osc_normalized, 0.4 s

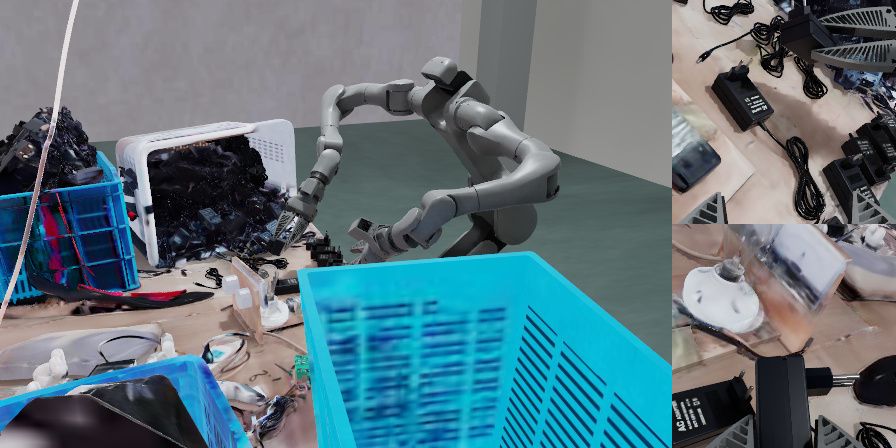R 526 -46 133, 65 49 -58, 75 -53 39, 34. L 402 212 153, 22 -80 -56, -63 -55 54, 72. Camera 976 1688 843, -32 -88 -34, -94 34 0

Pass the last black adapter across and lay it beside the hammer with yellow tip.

[-0.216, 0.251, 0.044, -0.078, -0.221, 0.394, 1.00, 0.042, -0.124, 0.030, -0.060, 0.070, -0.082, -0.27]
